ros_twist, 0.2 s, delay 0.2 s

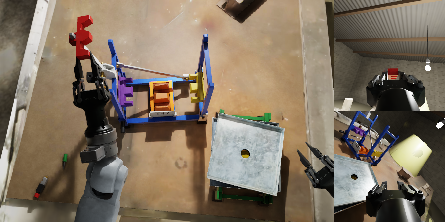R 388 -331 222, 82 49 -30, 55 -53 64, 31. L 504 283 475, 85 23 47, 15 -97 19, 32. Camera 156 56 1149, 32 3 -95, 8 -100 0

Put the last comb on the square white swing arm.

right_twist: {linear: {x: 0.000, y: 0.000, z: 0.000}, angular: {x: 0.00, y: 0.00, z: 0.00}}
right_gripper: {position: 0.031}
left_twist: {linear: {x: -0.001, y: 0.025, z: -0.001}, angular: {x: -0.17, y: 0.00, z: -0.02}}
left_gripper: {position: 0.000}
